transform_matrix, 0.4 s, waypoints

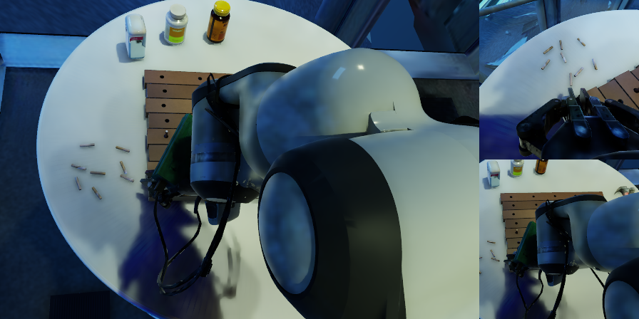R 507 174 40, 28 62 -73, 92 -40 1, 17. Camera 105 192 850, 48 -22 -85, -6 -98 21
matrix: 0.291 0.915 0.279 0.507 0.670 -0.403 0.624 0.174 0.683 0.005 -0.730 0.040; gripper: 0.017

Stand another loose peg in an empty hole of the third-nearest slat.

matrix: 0.291 0.913 0.287 0.518 0.644 -0.409 0.646 0.205 0.707 -0.003 -0.707 0.019
